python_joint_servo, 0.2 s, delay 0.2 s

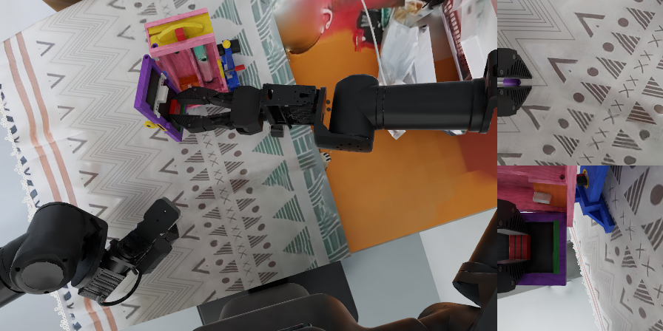R joints -75 -55 113 -112 103 13 -2, 419 41 141, 35 91 -23, -89 40 23, 32. L joints -72 66 -90 -142 127 69 58, 185 160 50, 5 -8 -100, -87 -49 0, 9. Camera 271 -55 808, -1 -1 -100, -31 -95 1
right.servo_j([-1.304, -0.965, 1.966, -1.957, 1.804, 0.230, -0.033])
right.gripper.move(0.032)
left.servo_j([-1.252, 1.159, -1.565, -2.486, 2.213, 1.199, 1.019])
left.gripper.move(0.009)

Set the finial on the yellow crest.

right.servo_j([-1.238, -0.965, 1.965, -1.917, 1.801, 0.341, -0.070])
right.gripper.move(0.000)
left.gripper.move(0.000)
